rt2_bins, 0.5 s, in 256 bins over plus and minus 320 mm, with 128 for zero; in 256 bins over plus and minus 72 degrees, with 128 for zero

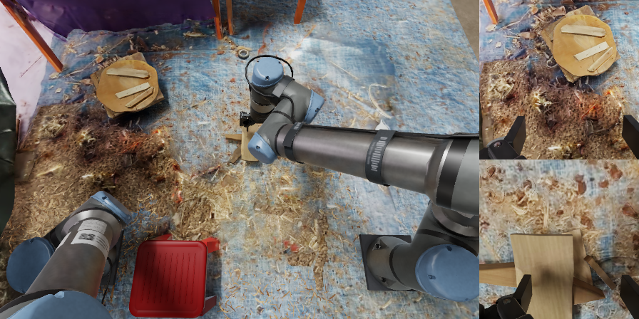R 451 -63 80, 0 -1 -100, -2 -100 1, 82. L 370 542 472, 45 1 -89, 4 -100 1, 88. Camera 73 0 821, 33 1 -95, 2 -100 -1

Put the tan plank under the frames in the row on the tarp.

0 123 133 121 128 128 128 15 128 128 128 128 128 128 0
